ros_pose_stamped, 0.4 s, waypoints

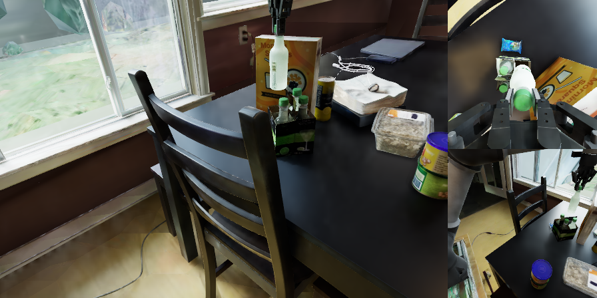R 737 -69 343, 0 -1 -100, 95 -30 0, 24. Camera 96 396 482, 77 -34 -53, -45 -89 -8
pose: {position: {x: 0.7373, y: -0.0692, z: 0.3431}, orientation: {x: 0.806, y: 0.592, z: -0.004, w: 0.001}}
gripper: {position: 0.0244}

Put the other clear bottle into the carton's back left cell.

pose: {position: {x: 0.7368, y: -0.0722, z: 0.2211}, orientation: {x: 0.806, y: 0.592, z: -0.004, w: 0.001}}
gripper: {position: 0.0000}
